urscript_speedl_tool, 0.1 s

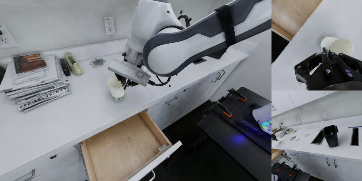R -32 355 381, -24 97 9, -93 -26 26, 7. Camera 448, 4 70 71, 100 -6 0

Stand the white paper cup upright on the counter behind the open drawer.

speedl(in_tool([0.004, 0.000, 0.004, 0.00, 0.00, 0.00]), a=5)
rq_move(233)
